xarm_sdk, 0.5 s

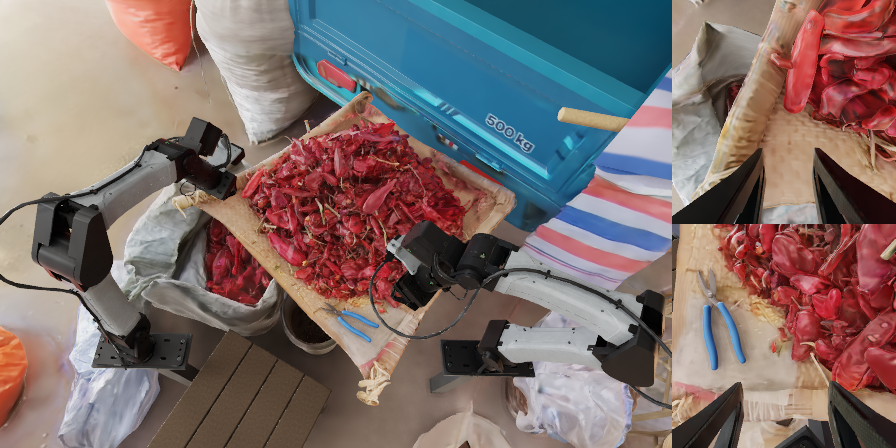R 114 -186 632, 13 35 -93, 75 -65 -14, 60. L 381 240 600, 35 -19 -92, -48 -88 -1, 36. Camera -193 -25 1428, 50 -1 -87, 2 -100 3
right.set_servo_cartesian([113.6, -186.4, 631.7, -171.3, -20.6, 45.9])
right.set_gripper_position(517)
left.set_servo_cartesian([380.7, 240.4, 599.7, -179.6, -23.6, -28.8])
left.set_gripper_position(313)

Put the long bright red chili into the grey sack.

right.set_servo_cartesian([76.6, -138.1, 595.4, -168.7, -19.2, 53.7])
right.set_gripper_position(515)
left.set_servo_cartesian([387.3, 223.7, 583.4, -179.5, -23.5, -31.9])
left.set_gripper_position(314)
